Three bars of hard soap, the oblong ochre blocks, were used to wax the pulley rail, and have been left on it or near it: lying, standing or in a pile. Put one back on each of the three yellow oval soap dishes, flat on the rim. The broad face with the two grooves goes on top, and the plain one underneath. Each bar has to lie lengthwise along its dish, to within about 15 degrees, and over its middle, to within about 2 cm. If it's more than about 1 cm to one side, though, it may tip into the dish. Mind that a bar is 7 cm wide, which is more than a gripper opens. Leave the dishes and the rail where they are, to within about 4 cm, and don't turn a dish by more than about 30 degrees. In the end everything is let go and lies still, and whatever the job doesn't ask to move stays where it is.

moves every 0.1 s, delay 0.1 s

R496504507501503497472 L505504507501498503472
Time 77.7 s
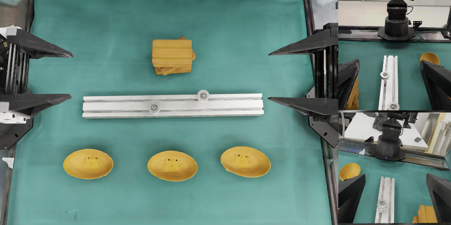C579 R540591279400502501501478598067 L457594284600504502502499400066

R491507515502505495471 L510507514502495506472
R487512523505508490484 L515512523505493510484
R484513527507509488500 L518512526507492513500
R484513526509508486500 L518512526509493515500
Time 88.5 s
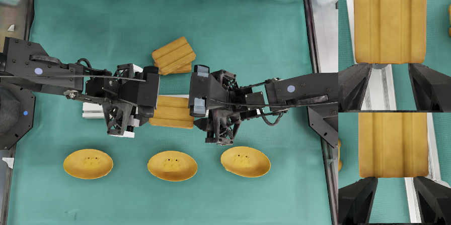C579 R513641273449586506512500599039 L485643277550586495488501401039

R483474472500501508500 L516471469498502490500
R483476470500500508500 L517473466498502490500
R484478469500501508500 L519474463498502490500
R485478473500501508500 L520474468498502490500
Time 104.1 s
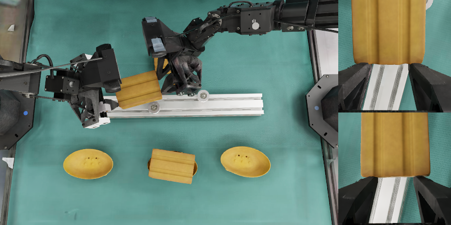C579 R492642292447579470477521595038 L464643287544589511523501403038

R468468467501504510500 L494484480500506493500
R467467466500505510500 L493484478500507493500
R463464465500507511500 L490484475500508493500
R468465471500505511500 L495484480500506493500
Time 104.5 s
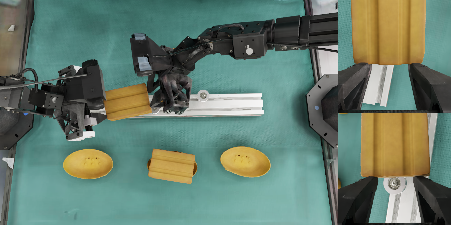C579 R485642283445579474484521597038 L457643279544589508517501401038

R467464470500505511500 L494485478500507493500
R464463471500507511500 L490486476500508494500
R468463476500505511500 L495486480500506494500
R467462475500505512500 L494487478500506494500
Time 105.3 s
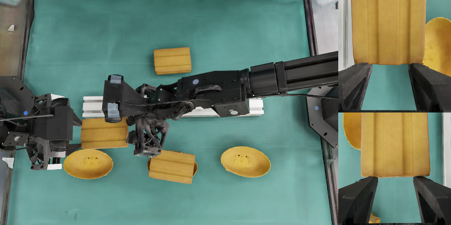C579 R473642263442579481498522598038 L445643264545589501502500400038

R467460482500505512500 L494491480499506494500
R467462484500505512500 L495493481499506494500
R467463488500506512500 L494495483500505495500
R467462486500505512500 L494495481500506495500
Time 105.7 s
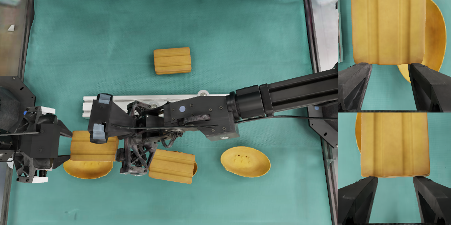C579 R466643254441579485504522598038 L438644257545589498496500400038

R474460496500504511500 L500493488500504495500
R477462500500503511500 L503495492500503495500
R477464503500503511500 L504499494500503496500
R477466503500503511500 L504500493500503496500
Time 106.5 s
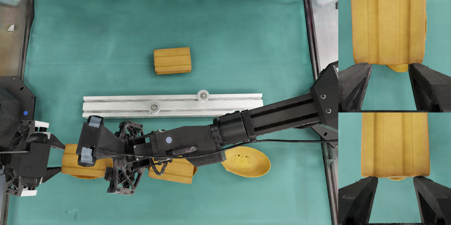C579 R461647246440579489510521597038 L433648250545589496490500400038

R479462505499502511500 L506499495500502496500
R480461508499502511500 L507497496499502496500
R481459509499502511500 L507495498499502496500
R481457511499502511500 L509493498500501496500
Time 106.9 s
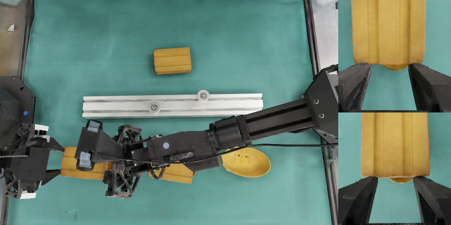C579 R460649245440579489511521597038 L432650249545589495489500401038

R482457511499502511500 L508493499500501496500
R482456512500502511500 L509493499500501496500
R482456512500501511500 L509492499500501496500
R482455512499501511500 L509493500499501496500
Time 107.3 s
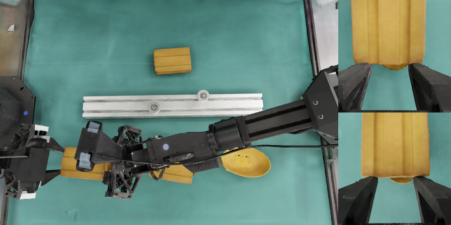C579 R460649244440579490511521597038 L432650249545589495489500401038

R482457512499501511500 L509492499499501496500
R482457512499501511500 L509492500499501496500
R482457513500501511500 L509492500500500496500
R482456513500501511500 L509492500500500496500
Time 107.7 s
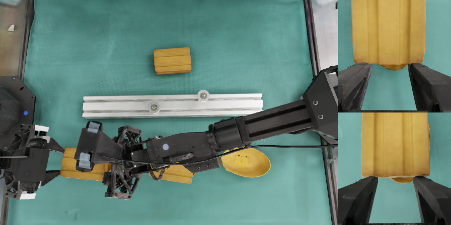C579 R460649244440579489511522597038 L432650249545589495488500401038

R480459513500501512500 L507496500500500496500
R479462514501501512500 L506501500500500496500
R480465513500501511500 L506502500500500497500
R481466512500501511500 L507502500
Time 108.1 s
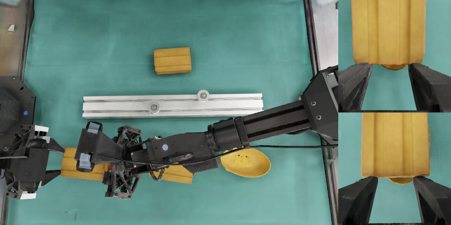C579 R459650244440579490511521597038 L432651249546589495489501401038

R483467511499502510500 L507501500
R485470511500501510500 L506502501
R488471509500501508500 L505500501
R490473507500500507500 L504500502500500498500
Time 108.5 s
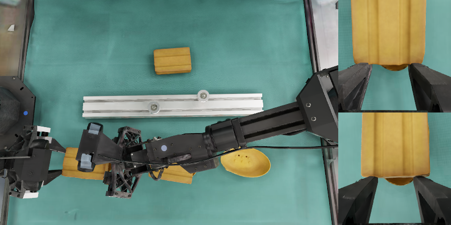C579 R459652244440579490511520597038 L431654249546589496489501401038

R493476504500500506500 L502500503501500499500
R495478502500500505500 L501501503
R498472501500499506500 L497500504501499500500
R500464498499499507500 L494500504
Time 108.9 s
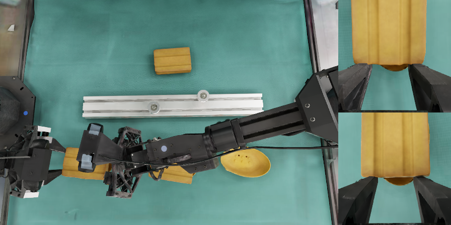C579 R459653244440579490511520597038 L431654249546589496489501401038

R504461499499500507500 L490497504
R507457498499499507500 L488494502
R509452500499499507500 L489489503497501498500
R510451501500498507500 L491485503493502496500
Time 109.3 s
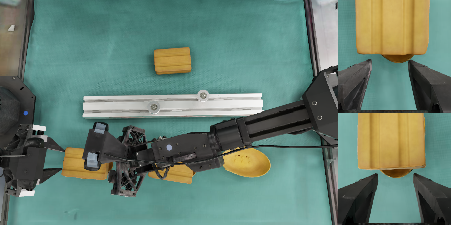C579 R462653245440580491511520597038 L429653250546589496490501401038

R516449509501497506500 L497482511491499495500
R522450518503496505500 L501482518491497495500
R523452522503496505500 L505483522492495496500
R523457529503496504500 L509485524494492497500
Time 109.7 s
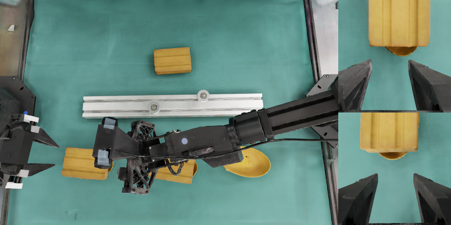C579 R469646248441580490507517598038 L428647253550585487490492401038

R525461531504496503500 L513486526495490499500
R524465530504496503500 L515487524496490499500
R524467530504496503500 L518488526496489500500
R525470531504496503500 L521487526497490500500
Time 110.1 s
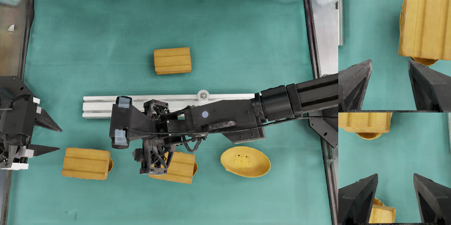C579 R478642258443582491502512599038 L431644263552585489500487401038

R524471531504497503500 L521487526497490500500
R524474532504497503500 L522489527497491500500
R524476532503496503500 L523490528497492501500
R523476532503497503500 L524491528497491501500
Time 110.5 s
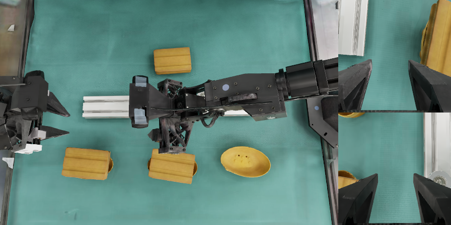C579 R487640269445583493497507600038 L437642272551586492510486402038

R523478533503498503500 L525492529497493500500
R524481533504498503500 L526492529497495499500
R523482531504498503500 L526492530497494498500
R523484533503498503500 L528493530497496497500
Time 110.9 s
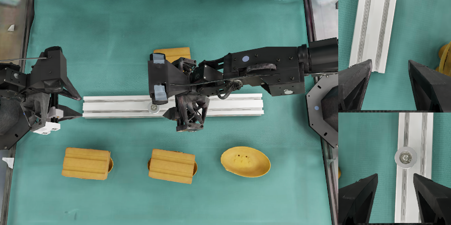C579 R496639280447585494494503600038 L445641282549587494517484403038

R523485533503498503500 L529493531497498496500
R522485533503499502500 L528494531498498496500
R522488533503500502500 L529494532498498495500
R522490533503500502500 L530496532499500494500
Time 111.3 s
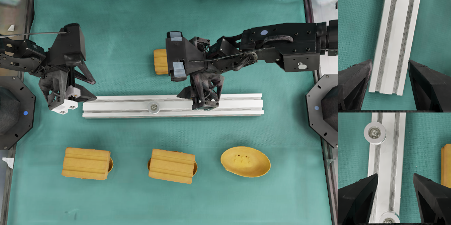C579 R504639291448585496491500600038 L453641292550586492517481403038

R520492532503500502500 L529496532499500493500
R519494532 L530497532500501493500
R519496531502501501500 L531498532500502493500
R518497531 L530499530501502493500
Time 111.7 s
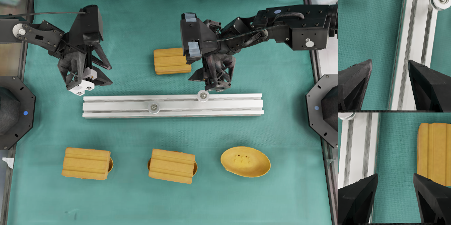C579 R512642303450586497491498600038 L462643302554584489513479403038

R516499529501502501500 L530501530501501493500
R514503528501501500500 L531503530502502493500
R513505526500501499500 L531504529502502493500
R508503517 L521499520501501495500
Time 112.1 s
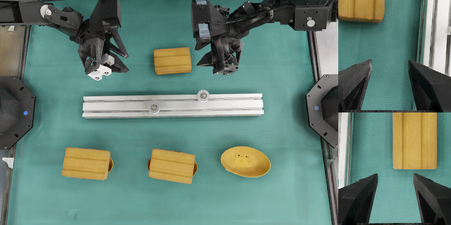C579 R517645313451587499493497600038 L472647311558581488508480402038

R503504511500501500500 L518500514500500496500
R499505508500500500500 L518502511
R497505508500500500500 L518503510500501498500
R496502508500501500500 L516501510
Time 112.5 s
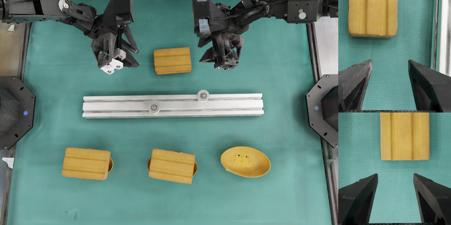C579 R519650317454589498494499600038 L477651316559580487506479402038

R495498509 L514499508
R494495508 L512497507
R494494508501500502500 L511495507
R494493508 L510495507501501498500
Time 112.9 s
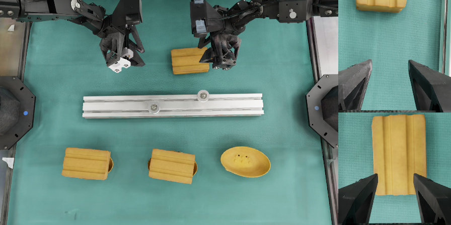C579 R520654318456590497495501600038 L480655317558580486506479402038

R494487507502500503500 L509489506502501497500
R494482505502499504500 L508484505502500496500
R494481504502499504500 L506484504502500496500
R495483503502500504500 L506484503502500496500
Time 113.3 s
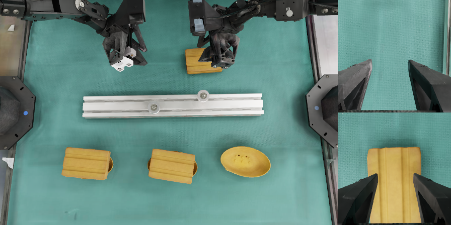C579 R519655319457590497495501600038 L482655318558580486505479402038

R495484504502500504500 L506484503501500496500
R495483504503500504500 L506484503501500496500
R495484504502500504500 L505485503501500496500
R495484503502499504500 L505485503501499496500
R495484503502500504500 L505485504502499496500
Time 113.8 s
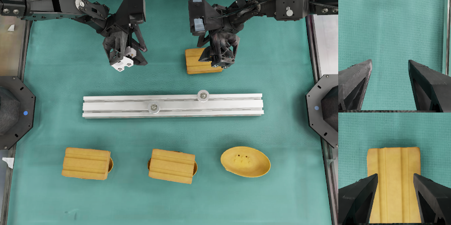C579 R519654320457590497495501600038 L482655318558580486505479402038

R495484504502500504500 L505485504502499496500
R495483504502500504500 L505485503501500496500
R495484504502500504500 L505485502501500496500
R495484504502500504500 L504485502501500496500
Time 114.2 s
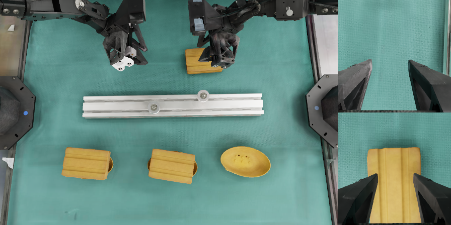C579 R519654320457590497495501600038 L482655318558580486505479402038

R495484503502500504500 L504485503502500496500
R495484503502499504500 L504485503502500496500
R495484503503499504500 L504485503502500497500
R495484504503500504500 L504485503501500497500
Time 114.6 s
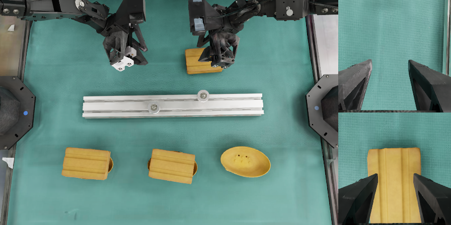C579 R519654319457590496495501600038 L482655318558580486505479402038

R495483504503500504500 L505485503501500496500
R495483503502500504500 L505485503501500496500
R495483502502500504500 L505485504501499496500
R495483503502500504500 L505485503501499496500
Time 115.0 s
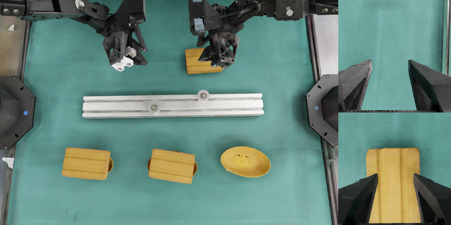C579 R519654320456590497495501600038 L482655318558580486505479402038

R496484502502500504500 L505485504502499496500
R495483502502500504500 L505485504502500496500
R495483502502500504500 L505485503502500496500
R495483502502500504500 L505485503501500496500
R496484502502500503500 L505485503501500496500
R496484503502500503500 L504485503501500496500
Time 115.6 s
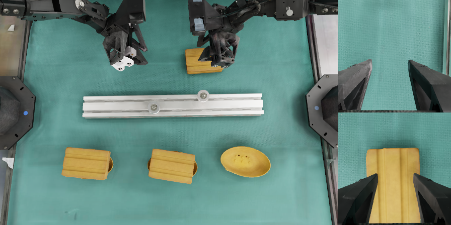C579 R519654320457590497495501600038 L482655318558580486505479402038

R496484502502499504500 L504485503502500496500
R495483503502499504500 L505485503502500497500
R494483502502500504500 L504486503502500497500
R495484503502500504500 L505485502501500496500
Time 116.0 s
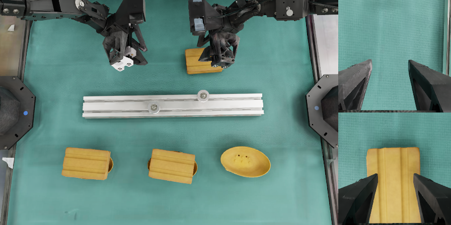C579 R519654320457590497495501600038 L482655318558580486505479402038

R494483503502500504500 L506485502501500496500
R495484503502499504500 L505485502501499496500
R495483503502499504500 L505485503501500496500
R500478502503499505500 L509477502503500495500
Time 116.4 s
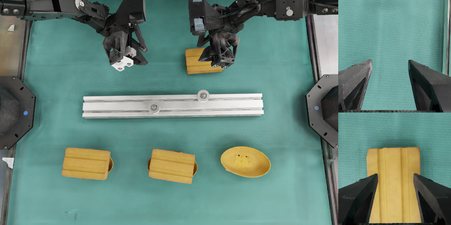C579 R519654320457590497495501600038 L482655318558580486505479402038

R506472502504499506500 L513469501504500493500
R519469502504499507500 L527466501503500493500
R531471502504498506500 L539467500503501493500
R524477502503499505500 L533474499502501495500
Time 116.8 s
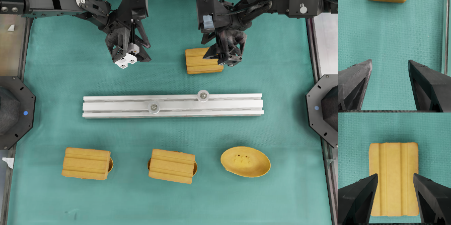C579 R523650320454589498493498600038 L486651319560579488506481402038

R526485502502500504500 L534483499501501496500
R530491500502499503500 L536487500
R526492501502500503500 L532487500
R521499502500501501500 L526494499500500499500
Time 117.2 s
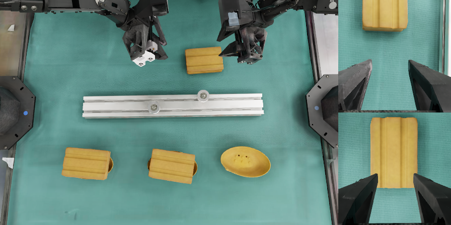C579 R533648320452588499492497600038 L497649319561578488505481402038

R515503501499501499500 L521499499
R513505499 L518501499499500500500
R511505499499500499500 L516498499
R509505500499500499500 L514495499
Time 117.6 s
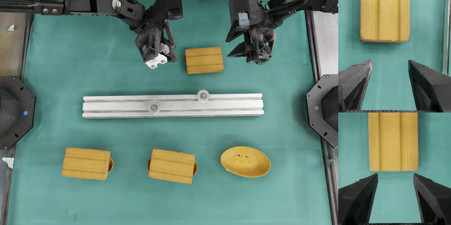C579 R539650320453588498494498600038 L502654319559580487506480402038

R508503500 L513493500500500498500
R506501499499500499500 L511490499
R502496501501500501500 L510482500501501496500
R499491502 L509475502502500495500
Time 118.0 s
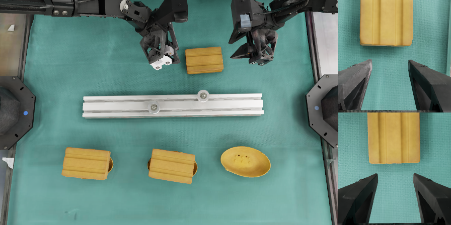C579 R541652321455589498494500600038 L504656319558581487507479402038

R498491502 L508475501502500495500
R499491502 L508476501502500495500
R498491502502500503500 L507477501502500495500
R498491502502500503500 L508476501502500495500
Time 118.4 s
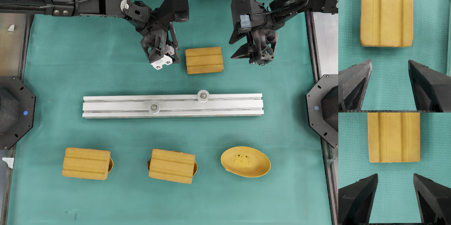C579 R541653321455589497494500600038 L504656320557581487507479402038

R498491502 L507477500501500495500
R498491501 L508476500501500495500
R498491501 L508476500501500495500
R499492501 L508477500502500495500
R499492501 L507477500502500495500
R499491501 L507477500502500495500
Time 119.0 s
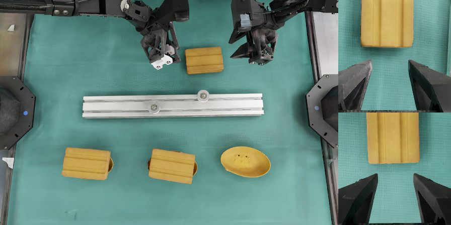C579 R541652321455589498494500600038 L504656320557581487507480402038

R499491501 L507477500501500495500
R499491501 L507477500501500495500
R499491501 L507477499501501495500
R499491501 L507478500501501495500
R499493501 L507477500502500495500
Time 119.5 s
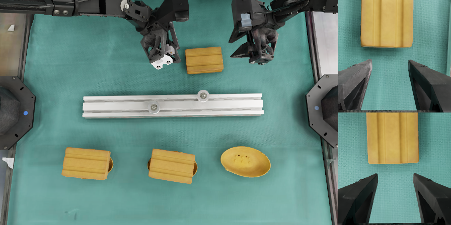C579 R541652321454589498494499600038 L504656319558581487507479402038

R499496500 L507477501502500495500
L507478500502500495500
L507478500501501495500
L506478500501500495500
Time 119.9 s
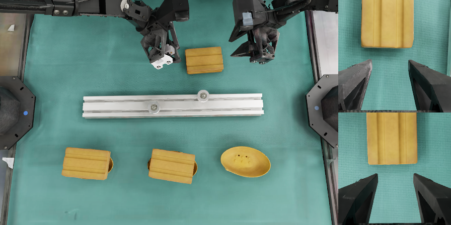C579 R541651321453589499494498600038 L505656320558581487507479402038

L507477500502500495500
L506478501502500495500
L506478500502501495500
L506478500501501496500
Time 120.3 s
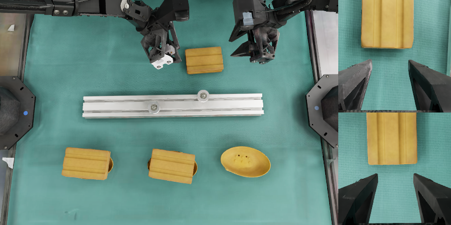C579 R541650321453588499494498600038 L505656320558580487507479402038

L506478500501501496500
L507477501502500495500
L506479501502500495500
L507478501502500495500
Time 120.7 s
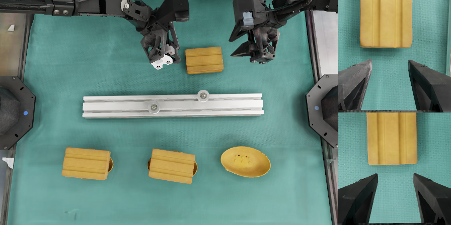C579 R541650321453588499494498600038 L505656320558581487507479402038

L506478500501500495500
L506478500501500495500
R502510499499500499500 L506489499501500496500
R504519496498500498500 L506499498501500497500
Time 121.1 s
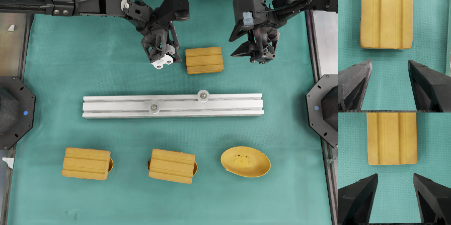C579 R540650321453588499494498600038 L505655320558580487507479402038

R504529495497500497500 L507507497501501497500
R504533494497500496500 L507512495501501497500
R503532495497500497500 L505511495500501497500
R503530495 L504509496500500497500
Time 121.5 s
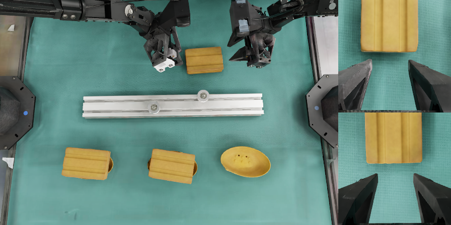C579 R541658321455589497494500600038 L506661320559580487506480402038

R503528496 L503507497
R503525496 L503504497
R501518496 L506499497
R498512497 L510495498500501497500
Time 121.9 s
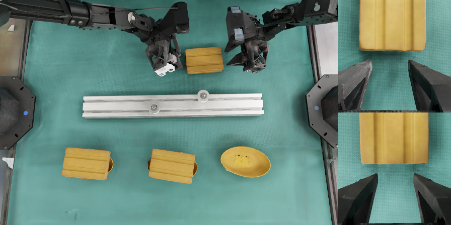C579 R541665320455589497493500600038 L506668319560579488507480402038

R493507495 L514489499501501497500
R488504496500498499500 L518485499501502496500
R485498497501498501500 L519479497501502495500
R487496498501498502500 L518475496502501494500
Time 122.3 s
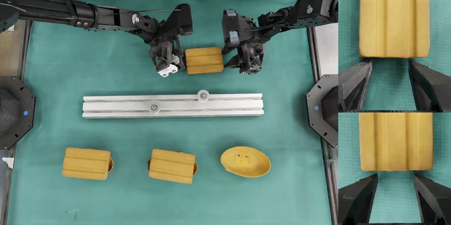C579 R539667320455589496493501600038 L509669319560579487506480402038

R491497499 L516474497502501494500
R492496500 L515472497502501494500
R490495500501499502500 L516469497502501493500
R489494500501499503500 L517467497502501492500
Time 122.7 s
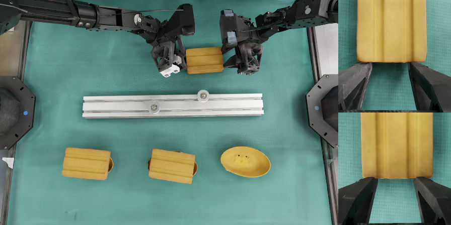C579 R538667319455589497493500600038 L510669319560579487506480402038

R488493499501499503500 L519465496502501492500
R487492498502498503500 L520463496502501491500
R486491498502498503500 L521460495503501491500
R485491498502498503500 L522459496503501491500
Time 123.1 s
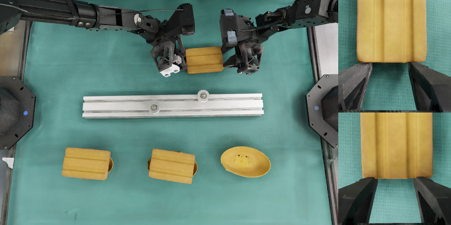C579 R537667320455589497493500600038 L510669319560579487506480402038

R485491498502498503500 L522459495503501491500
R485491497501498503500 L522460495503501491500
R485491497501498503500 L521461494502501491500
R485491497501498504500 L522460495503501490500
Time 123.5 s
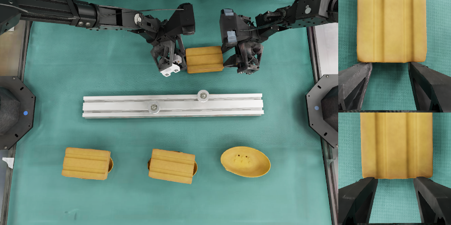C579 R538667320455589497493500600038 L510669320560579488506480402038

R485491497501498504500 L522460494503502490500
R485491497501498504500 L521460495502501490500
R485491496501498503500 L521460494502501491500
R485491496501498503500 L521460493502501491500
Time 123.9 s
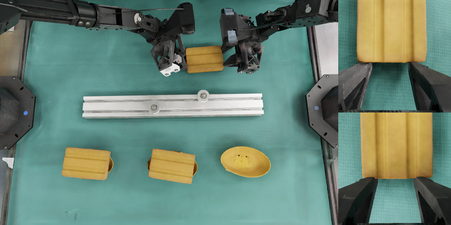C579 R538666320455589497493500600038 L510668320560579488506480402038

R485491496501498503500 L522460494503501491500
R485489496502498504500 L522455495503502490500
R484487495502498504500 L522451495502502489500
R484482494502498504500 L522448495502502489500
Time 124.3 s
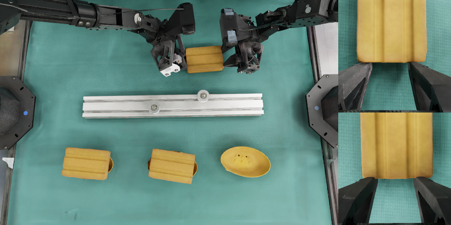C579 R537666320455589497493500600038 L510668320560579487506480402038

R483478495502498504500 L522444496503501489500
R484471495502498504500 L522437494503501489500
R485466494502498504500 L522432492503502489500
R489460486501499504500 L523424485503502489500
